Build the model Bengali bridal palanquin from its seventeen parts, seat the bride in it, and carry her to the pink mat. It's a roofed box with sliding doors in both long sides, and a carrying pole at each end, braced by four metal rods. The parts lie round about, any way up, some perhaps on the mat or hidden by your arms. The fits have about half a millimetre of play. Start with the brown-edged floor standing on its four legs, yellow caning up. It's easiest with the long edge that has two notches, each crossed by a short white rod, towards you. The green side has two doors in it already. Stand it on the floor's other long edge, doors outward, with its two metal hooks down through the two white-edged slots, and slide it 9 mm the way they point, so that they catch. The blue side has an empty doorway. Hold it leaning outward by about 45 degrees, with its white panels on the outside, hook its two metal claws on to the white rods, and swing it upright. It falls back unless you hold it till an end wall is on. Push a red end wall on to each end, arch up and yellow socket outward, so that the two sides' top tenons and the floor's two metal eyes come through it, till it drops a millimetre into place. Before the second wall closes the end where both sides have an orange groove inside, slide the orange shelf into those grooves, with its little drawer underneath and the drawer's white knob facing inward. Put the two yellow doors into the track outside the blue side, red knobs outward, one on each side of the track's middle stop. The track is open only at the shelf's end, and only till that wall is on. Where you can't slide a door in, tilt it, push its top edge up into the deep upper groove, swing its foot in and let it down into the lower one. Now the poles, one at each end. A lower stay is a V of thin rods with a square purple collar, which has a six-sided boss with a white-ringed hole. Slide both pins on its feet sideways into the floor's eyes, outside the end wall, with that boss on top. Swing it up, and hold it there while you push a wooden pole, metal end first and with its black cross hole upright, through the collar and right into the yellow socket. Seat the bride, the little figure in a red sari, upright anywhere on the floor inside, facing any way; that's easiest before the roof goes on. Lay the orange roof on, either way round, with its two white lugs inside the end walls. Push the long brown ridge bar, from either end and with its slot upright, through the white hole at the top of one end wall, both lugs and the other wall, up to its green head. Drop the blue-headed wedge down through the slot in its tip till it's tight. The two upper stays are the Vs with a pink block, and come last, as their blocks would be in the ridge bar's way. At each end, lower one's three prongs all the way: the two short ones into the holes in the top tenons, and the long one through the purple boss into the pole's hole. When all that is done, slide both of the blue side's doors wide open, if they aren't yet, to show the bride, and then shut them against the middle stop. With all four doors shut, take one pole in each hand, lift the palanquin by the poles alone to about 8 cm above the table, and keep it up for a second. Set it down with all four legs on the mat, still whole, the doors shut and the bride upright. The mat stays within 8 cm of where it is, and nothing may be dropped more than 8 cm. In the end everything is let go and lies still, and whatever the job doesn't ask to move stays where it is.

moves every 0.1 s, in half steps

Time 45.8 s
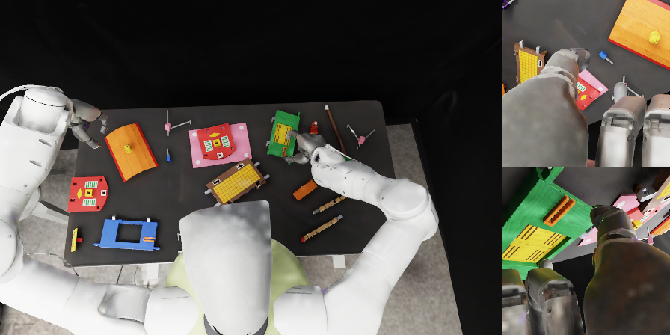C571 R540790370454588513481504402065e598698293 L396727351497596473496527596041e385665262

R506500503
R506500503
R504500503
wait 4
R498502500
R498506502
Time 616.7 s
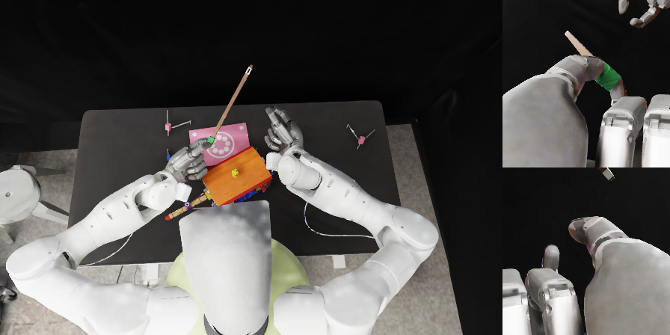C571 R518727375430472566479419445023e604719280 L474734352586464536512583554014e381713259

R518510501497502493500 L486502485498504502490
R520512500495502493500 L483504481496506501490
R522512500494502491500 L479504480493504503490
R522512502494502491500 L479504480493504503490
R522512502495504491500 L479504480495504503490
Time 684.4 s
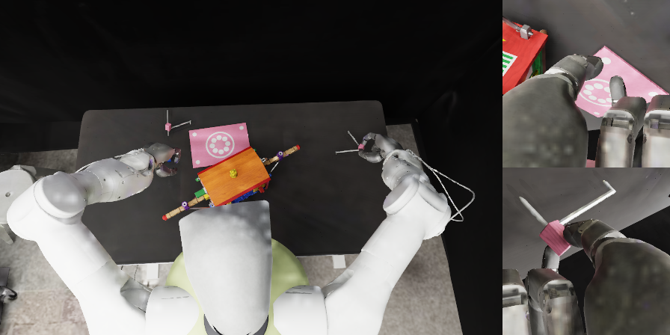C571 R606789372454586523446494416014e597690293 L440784351518598499502500600015e403671288

L489512514516530515500
L489512516516530515500
Re519504483 L489512514514530513500
Re519504483 L489512514514532513500
L491512515514532515500
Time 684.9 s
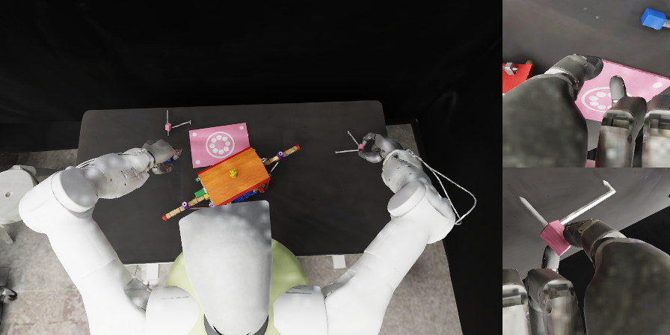C571 R606789372454585523446494416014e600691292 L437787355507599509529489595015e407673291

L491512515512532514500
L489512514510532512500
L489512514510532512500
L490512512510534514500
Re515504486 L492512513510534514500
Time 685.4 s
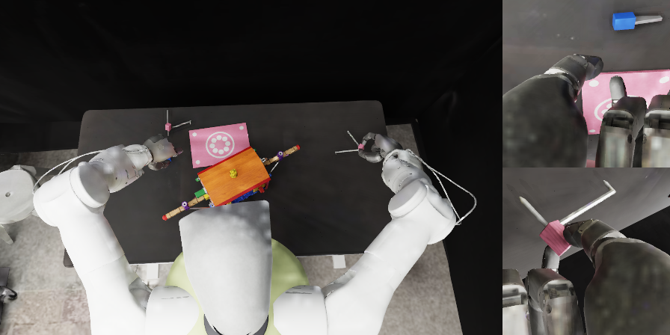C571 R605789372454586523447494416014e600691291 L434790360498598520561485578015e412677295

Re515504486 L491512515508532514500
L492512513508530512500
L495508507505518507500
L495508507505518507500
L492508509506524509500
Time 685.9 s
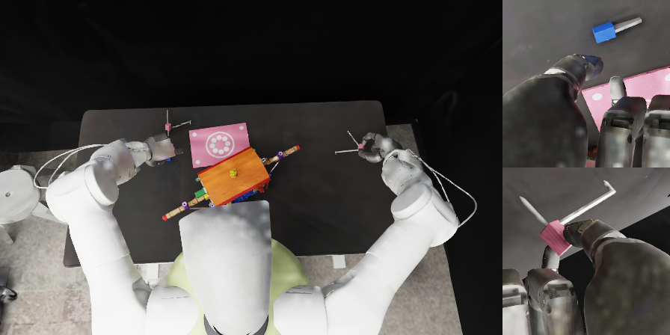C571 R605789372454585523446494416014e602691290 L432792363495596527578487561015e415680298

L495508507505520509500
L495506507505518507500e488514498
Re512504490 L495506507505518507500e485516495
Re512504488 L493508507505516507500
L497506506505516505500
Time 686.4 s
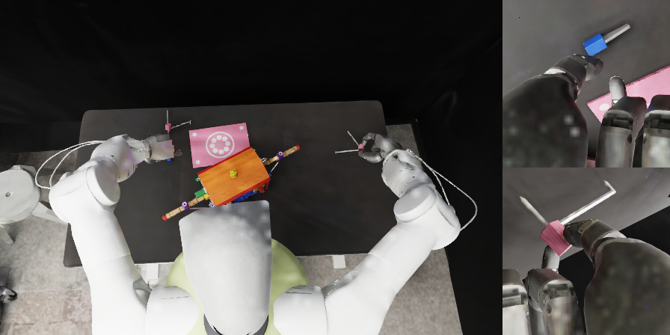C571 R606789372454586523446494416014e603692289 L430794365493594533588491546015e415684298

L497506506503514505500
L495504505503512505500e489512496
L497504504503512505500e483512493
L495504505503510505500
L495506505503510505500
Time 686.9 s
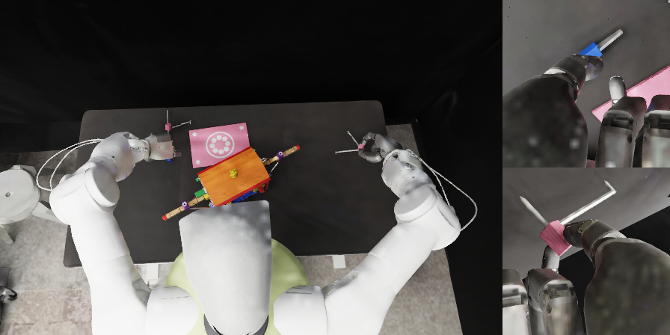C571 R605789372454586523446494416014e603692288 L429795366493593536593493537015e414686298

L497504504503510505500
L497504504504510503500e487512496
L497504506504510503500e483514493
Re510504492 L493506503501510504500
Re510504490 L497504504503510505500
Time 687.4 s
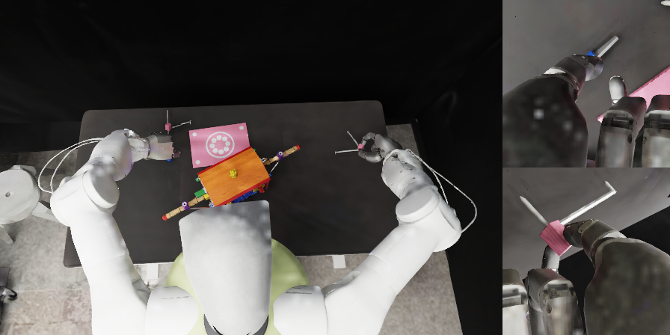C571 R605789372454586523447494416014e604692288 L428796368493592540596496526015e413689297

L497504504503510505500
L497504506503512505500e491514496
L500504502502508502500e483514493
L496502499
hold
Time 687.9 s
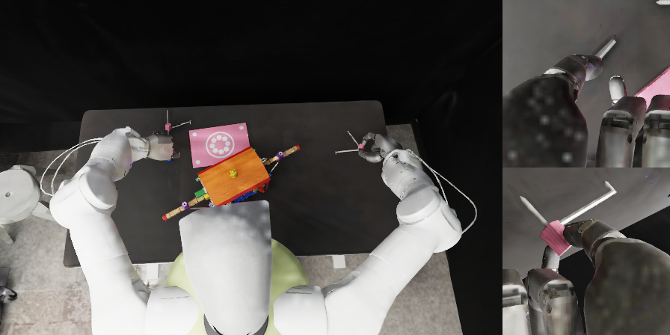C571 R605789372454586523446494416014e604693287 L428796368493591542598498520015e411692297

hold
hold
hold
R500504500500500498490 L499506504
R500506500 L499512508498498502500
R498506500502500498490 L499514508
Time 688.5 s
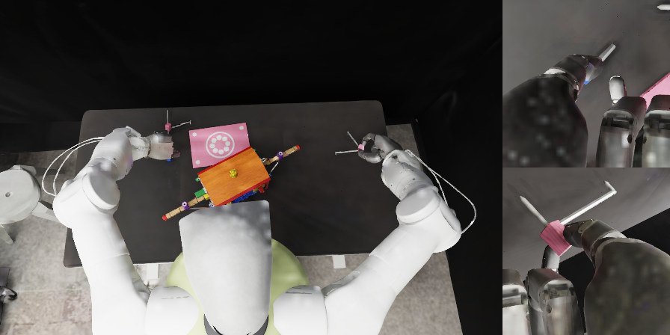C571 R606790371454586523446494416014e604693287 L427798370492591541598499521015e412694297

R498506500 L499514506
R498506500502500498490 L499512504e493524495
R500504502 L501510504e491522494
R500504502502500498490 L495510503
R498504500 L499510504
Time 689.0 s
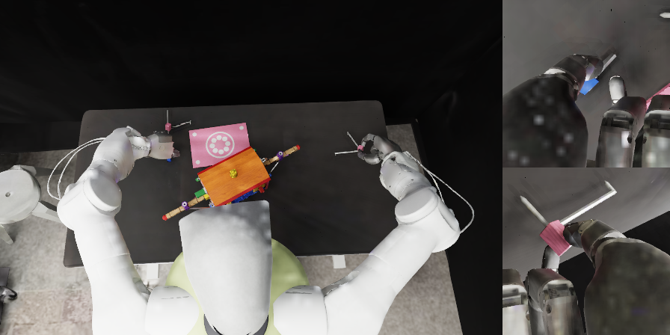C571 R605792371456586525446496416014e604694288 L427801371492591541598499521015e412698297

L501508504
R500502502 L501506504
R500502502502500498490 L499506504
R498502500 L500506502
R500502500 L502506500
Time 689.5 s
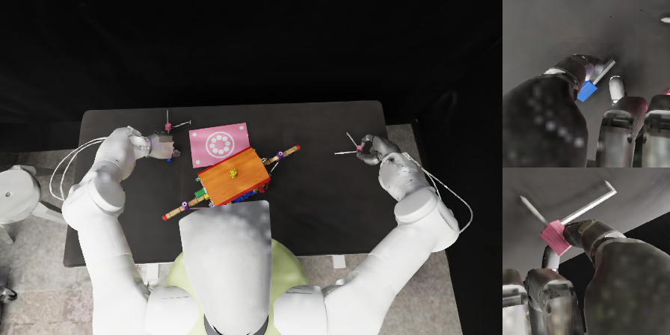C571 R605792371456586526446498416014e604694288 L427802372492591541598499521015e413701297

R500502500 L502506502
R500502502 L502506502e495516495
R500502502e507506493 L500506502e495516495
R498502500e507506493 L495506503
R502504498 L500506502
